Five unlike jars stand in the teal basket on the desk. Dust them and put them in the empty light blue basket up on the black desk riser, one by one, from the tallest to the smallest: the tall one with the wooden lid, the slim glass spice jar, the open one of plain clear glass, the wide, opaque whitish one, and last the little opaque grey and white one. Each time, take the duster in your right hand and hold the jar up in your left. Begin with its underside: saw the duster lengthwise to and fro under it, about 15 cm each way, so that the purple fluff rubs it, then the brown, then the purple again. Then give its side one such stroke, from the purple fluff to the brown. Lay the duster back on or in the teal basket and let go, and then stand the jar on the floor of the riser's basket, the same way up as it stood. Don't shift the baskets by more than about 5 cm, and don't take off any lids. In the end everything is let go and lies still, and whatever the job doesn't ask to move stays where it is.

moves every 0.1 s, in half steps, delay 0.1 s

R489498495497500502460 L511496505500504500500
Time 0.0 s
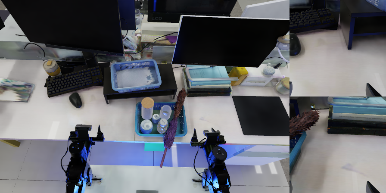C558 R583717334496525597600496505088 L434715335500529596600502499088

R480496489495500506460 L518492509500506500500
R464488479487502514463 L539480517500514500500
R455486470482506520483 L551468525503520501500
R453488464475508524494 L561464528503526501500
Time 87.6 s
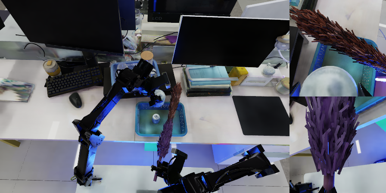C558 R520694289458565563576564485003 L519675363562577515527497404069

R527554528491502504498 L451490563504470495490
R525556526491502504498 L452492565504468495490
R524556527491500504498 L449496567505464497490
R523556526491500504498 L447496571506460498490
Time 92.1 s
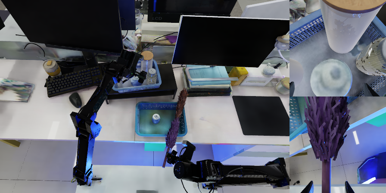C558 R534718300456571554572564475038 L490683399529578555589499455083

R480522514 L513478430498522501500
R484514509498498501500 L526490429498524501500
R488506504499498503462 L538510432499524503500
R493504500498498501462 L539518437499524503500
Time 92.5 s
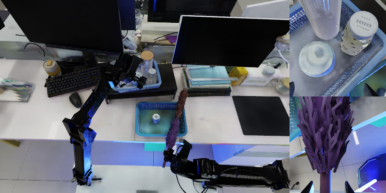C558 R532721302456572554573564475031 L493681387534579550583499445083

R496502498498498501476 L538518439501522502481
R496502498498498501493 L539516441502522499481
L539520441500522500489
L539522441501522502500
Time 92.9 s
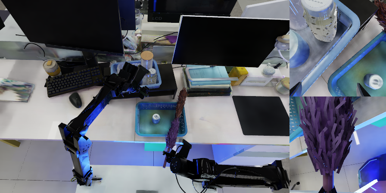C558 R532721303456571554572564475003 L500685374541580543574499433065

L536528443499520503500
L534532444499518503500
R497492499498500501498 L531540450499516503500
R494482502500502500498 L529546451498516504500
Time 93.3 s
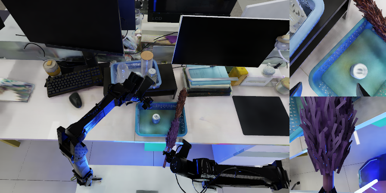C558 R532721303456571554572564475003 L506692363544582537566499425065

R488458508500508500498 L526550457498514504500
R487440516503514501498 L521548464498512504500
R494448519504514499498 L515532475499508503500
R500456522508514497497 L512524482499506503500
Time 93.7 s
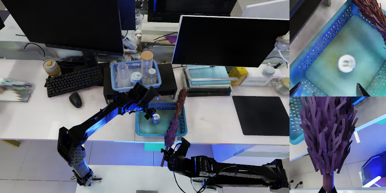C558 R528713303457572554571564471003 L510701355544584532560498420065

R502460520509514496497 L510522483501506502500
R499458523510516498497 L510526483499506503500
R502464520509514499497 L508520487
R503470518509512499497 L508516490501504502500
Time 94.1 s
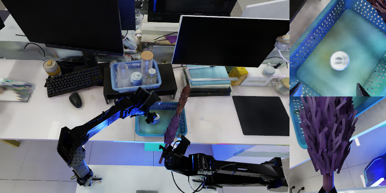C558 R527708305461573556570563467003 L512705352545584530558498419065

R506476515509510499497 L504512492
R506480515509510499497 L503510493501502504500
R505478514509508499497 L503510493
R503476515509508499497 L503514493499502503500
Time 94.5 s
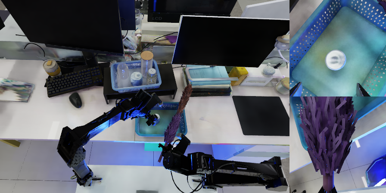C558 R526706306462573558569563466003 L513707351545585529557498418065

R503476515509508499497 L504516492
R505482514509508499497 L504510495
R507486514509508499497 L502508496
R506488513509506499497 L500504500
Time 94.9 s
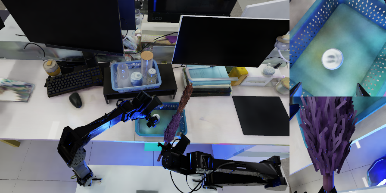C558 R526705306463573558569563465003 L513709349544585528556498417065

R506488513509506499497
R506488513509506499497
R506486513509506499497
R507490510506504498497
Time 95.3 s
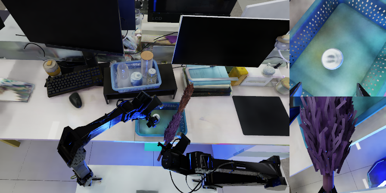C558 R526703307464571560568564465004 L513709349544585528556498417065

R503496505
hold
hold
hold
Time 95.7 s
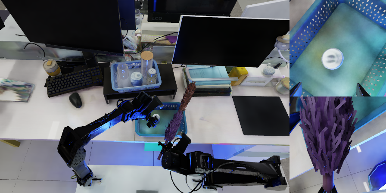C558 R527703307465571562569564465004 L513709350544585529556499417065

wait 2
R498504497 L504510502499502503500
R494508492 L508520504
R492510491 L516538509
R492512491500504500497 L522548514499500503500
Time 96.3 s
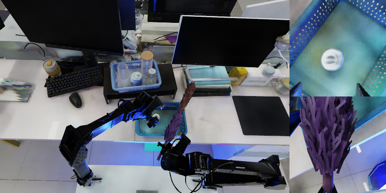C558 R526704306465571562569564466004 L515712350543586528556499417065

R495508493 L524560517
R498504497 L525560519
L524550517500500500500
L522544514
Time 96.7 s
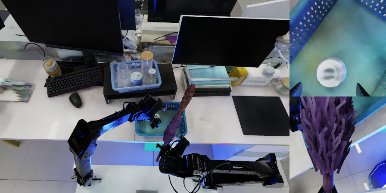C558 R525705306466571562568564465004 L519723353541587527556499417065

L516530509498500501500
L511520509
L506506505
L502502503
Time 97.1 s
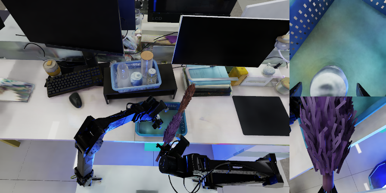C558 R525705306466571562568564464004 L521728354541588526556499417065

L502498503502500499460
L501498502502500499460
L501500502502500499460
L503500501500500500460
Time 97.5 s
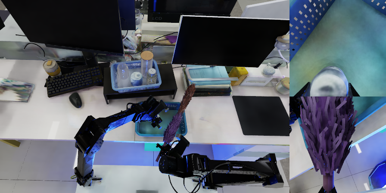C558 R525705306466571562568564464003 L521728355541587526556499417045

L503500501500500500460
L500500500500500500460
L499486496500504500490
L500472493500508500490
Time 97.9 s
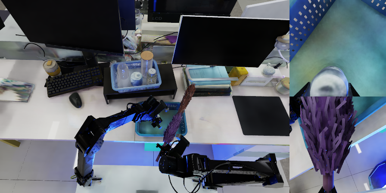C558 R525705306466571562568564464003 L521728355541587526556499417045

L500446486500516500490
L502422482501524497490
L501424480499526498490
L500426478499526498490
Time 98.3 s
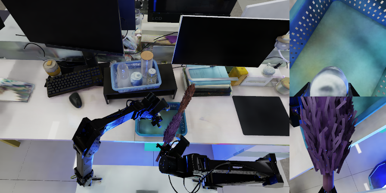C558 R525705306466571562568564464003 L522719353543587523548499412045

L497428475498528501490
L499420474498530501490
L498444480497524499490
R497498502500498500498 L496446476497524499490
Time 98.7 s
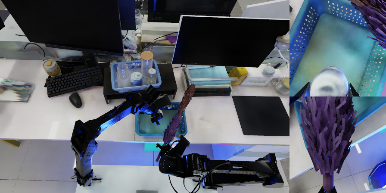C558 R525705306466571562568564464003 L523704350547587516532500405045

R492494503 L496440473496526501490
R488492504501494502497 L502422474497530499490
R487492502 L500452478496522501490
R476486504499492503497 L496460476495520503490
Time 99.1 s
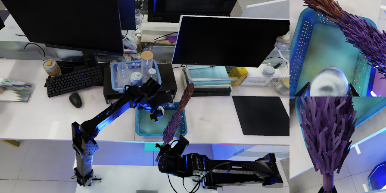C558 R524704306466570563569564467003 L523691348549586510519500402045

R470482506498490501497 L498454477495520503490
R467480506498490504497 L501446477497522499490
R473484504498490504497 L500460476494518499490
R471484503497490502497 L498476480494514502490
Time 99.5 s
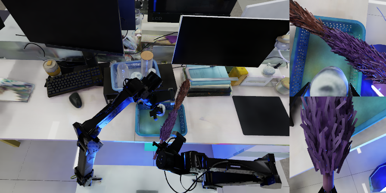C558 R520702308464570562571564470003 L523682346549587505509500400045

R469484504498488501497 L499484484496510501490
R469484504499488503498 L500486486496508501490
R475488503498490504497 L503488486496506498490
R477488502498492504497 L503492486494506499490
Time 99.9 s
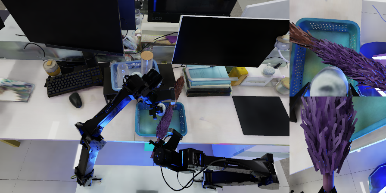C558 R517700309461570560573563473003 L523680345549587503506500400045

R480490499498494504498 L502494489494504499490
R478490500498494504498 L502496492
R477490502498492504498 L502498492
R477488502498492504497 L502500492
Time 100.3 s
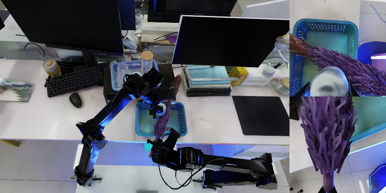C558 R514699310461570559574563475003 L523679345549587502505499400045

R483490500498494504497 L502500492
R486492497497496507498 L502500492
R491494497497496507498 L500498493
R491494497496496505498 L499500496
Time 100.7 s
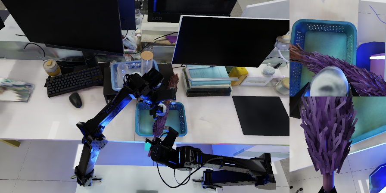C558 R513699310459570559574563476003 L524679344549587500505498400045

R492496496
R492496496
R493496497
R494496499
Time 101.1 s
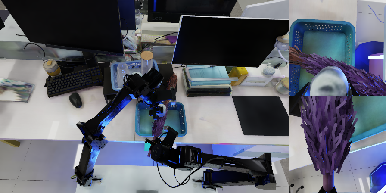C558 R513699310458570557574563476003 L524679344549587500504497400045

R497496499
hold
hold
hold
